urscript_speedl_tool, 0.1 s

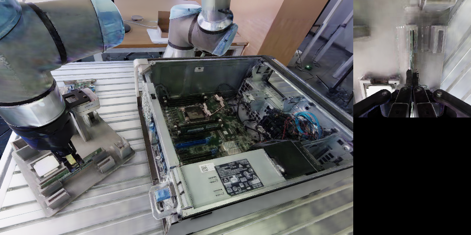R -188 374 186, 0 100 0, 74 0 -67, 1. Camera 418, 9 72 69, 99 -12 0

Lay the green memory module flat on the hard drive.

speedl(in_tool([-0.008, 0.000, -0.059, 0.00, 0.00, 0.00]), a=5)
rq_move(254)
